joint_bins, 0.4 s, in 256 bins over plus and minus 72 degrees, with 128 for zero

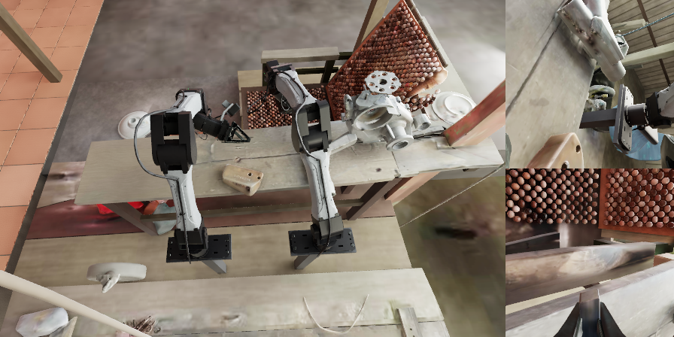R joints 13 142 128 -72 34 6, 505 -182 63, 18 -53 -83, 5 -84 54, 10. L joints -2 122 91 -86 64 57, 327 39 131, -24 -89 -39, -53 -22 82, 97. Camera -175 14 876, 46 0 -89, -5 -100 -2

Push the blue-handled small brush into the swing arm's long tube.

126 130 115 143 138 124 0 125 124 130 128 113 137 255
